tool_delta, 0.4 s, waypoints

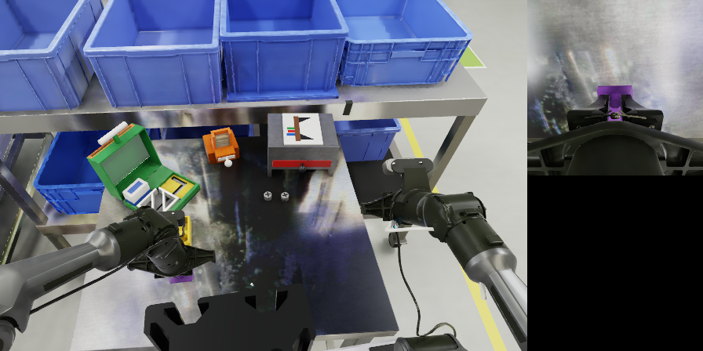R 260 576 424, -4 76 65, -100 0 -5, 20. L -174 686 331, -1 98 18, -100 1 -9, 16. Camera 739, 0 76 66, 100 0 0

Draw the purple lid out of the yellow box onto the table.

R500500500500500500501 L499408508499501495484
